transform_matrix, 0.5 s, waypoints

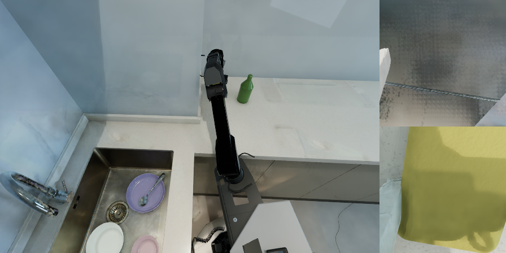R -87 -863 256, -19 -35 -92, -89 45 1, 79. L 145 330 346, 94 0 -35, -1 -100 -3, 101. Camera 192 -59 964, -8 -59 -80, -99 13 0
right matrix: -0.404 -0.895 -0.189 -0.087 -0.822 0.446 -0.355 -0.863 0.402 0.012 -0.916 0.256; gripper: 0.079
left matrix: 0.354 -0.010 0.935 0.145 -0.029 -1.000 0.000 0.330 0.935 -0.027 -0.354 0.346; gripper: 0.101

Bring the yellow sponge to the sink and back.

right matrix: -0.412 -0.905 -0.104 -0.070 -0.834 0.420 -0.358 -0.702 0.367 -0.061 -0.928 0.292; gripper: 0.038
